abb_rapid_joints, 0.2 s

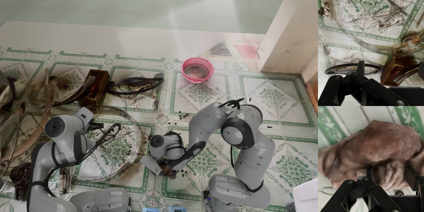R joints 162 -26 -117 -148 -55 150 134, 257 32 39, 3 0 -100, 67 74 2, 58. L joints 3 -61 8 -161 3 127 7, 351 363 392, 47 -2 -88, 1 100 -1, 88. Camera -125 32 1241, 56 -2 -83, -8 -100 -2
T_ROB_R: MoveAbsJ [161.7,-26.5,-117.0,-147.8,-55.4,149.6,133.6], vmax, fine, tool0;
T_ROB_R: g_MoveTo 58.4;
T_ROB_L: MoveAbsJ [3.3,-61.4,8.4,-160.6,2.9,126.7,6.7], vmax, fine, tool0;
T_ROB_L: g_MoveTo 88.4;

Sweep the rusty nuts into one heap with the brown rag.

T_ROB_R: MoveAbsJ [158.4,-29.5,-119.6,-147.0,-57.3,149.8,130.1], vmax, fine, tool0;
T_ROB_R: g_MoveTo 57.9;
T_ROB_L: g_MoveTo 88.5;
